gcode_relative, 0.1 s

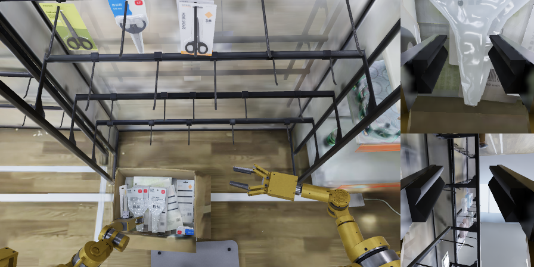R 367 -178 619, 30 93 -21, -95 31 3, 44. L 291 274 156, 26 -15 -95, -2 -99 14, 41. Camera 68 -50 1909, 35 -1 -94, -5 -100 -1

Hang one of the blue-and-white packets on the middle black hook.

T1 G91 G1 X0.0 Y0.0 Z0.0 A0.0 B0.0 C0.0 S44.7
T2 G91 G1 X0.3 Y0.7 Z-1.3 A0.3 B-0.2 C-0.8 S40.1
